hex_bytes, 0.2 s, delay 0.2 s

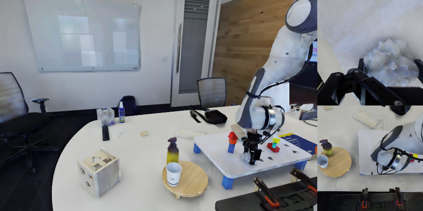R 492 553 724, -1 100 -3, 10 3 99, 77. Camera 662, 1 34 94, 100 -3 0

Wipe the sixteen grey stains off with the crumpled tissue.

87976580D7F080E858941
